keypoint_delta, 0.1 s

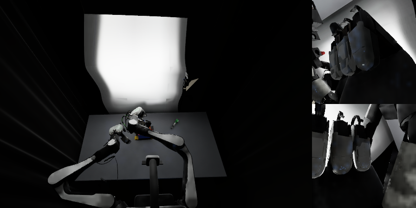R -84 949 567, 8 100 0, 7 0 -100, 20, tips 31 97 74, 33 51 79, 25 75 10, 40 75 -2, 55 74 -17. L -200 990 463, 75 59 29, -45 13 89, 90, tips 27 -134 72, 31 -16 78, 16 -73 11, 30 -72 -4, 44 -72 -18. Camera 1192, 2 79 62, 100 -3 0

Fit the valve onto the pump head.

R494509497507499484504500524t500500500i500500500m500500500 L500500500497501504502499496t500501500i500499500r500500500
